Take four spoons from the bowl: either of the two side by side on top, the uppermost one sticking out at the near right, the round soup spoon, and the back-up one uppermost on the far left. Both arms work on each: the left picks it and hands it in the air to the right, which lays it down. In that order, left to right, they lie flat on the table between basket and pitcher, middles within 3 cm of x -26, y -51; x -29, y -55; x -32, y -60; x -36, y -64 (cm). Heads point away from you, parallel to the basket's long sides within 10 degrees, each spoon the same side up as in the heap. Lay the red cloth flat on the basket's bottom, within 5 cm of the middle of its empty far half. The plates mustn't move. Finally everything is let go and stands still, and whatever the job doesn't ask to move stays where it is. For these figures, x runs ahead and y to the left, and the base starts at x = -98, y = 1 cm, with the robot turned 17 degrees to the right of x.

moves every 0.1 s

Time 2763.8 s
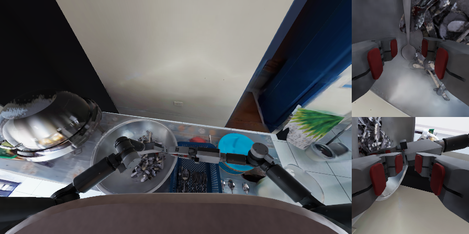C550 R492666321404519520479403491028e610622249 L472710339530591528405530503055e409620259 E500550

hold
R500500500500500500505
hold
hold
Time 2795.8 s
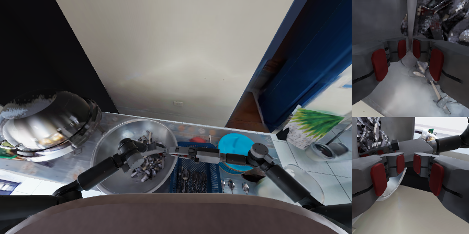C550 R492666321404518520479403491025e609622249 L476716339532591527406534496021e410619261 E500550

hold
hold
hold
hold
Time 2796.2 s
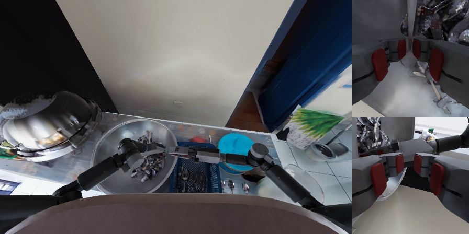C550 R492666321404518520479403491030e609622249 L476716339532591527406534496021e410619261 E500550

R500500500500500500505
hold
hold
R500500499500500500507
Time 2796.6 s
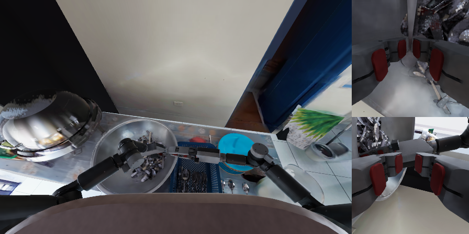C550 R492666321404518520479403491031e609622249 L476716339532591527406534496021e410619261 E500550

hold
hold
R500500500500500500505
hold
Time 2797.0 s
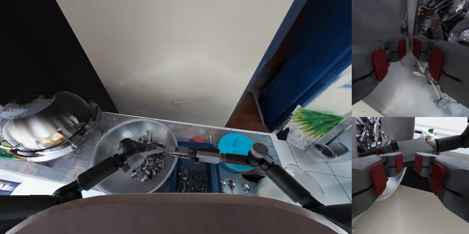C550 R492666321404518520480403490028e609622249 L476716339532591527406534496021e410619261 E500550

hold
R500500500499500500505
hold
hold
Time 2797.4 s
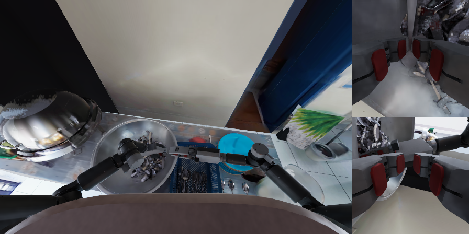C550 R492666321404518520480402491028e609622249 L476716339532591527406534496021e410619260 E500550

R500500500500500500505
L500501500502499500500
L499502501503498500500
L499502499
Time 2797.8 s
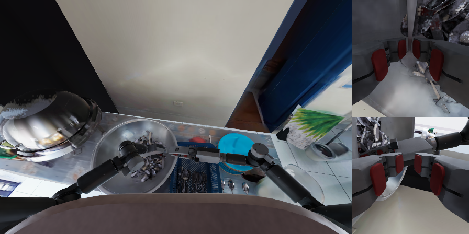C550 R492666321404518520480403491031e609622249 L476717339531590530406534496021e410620259 E500550

hold
hold
hold
R500501500500500500505
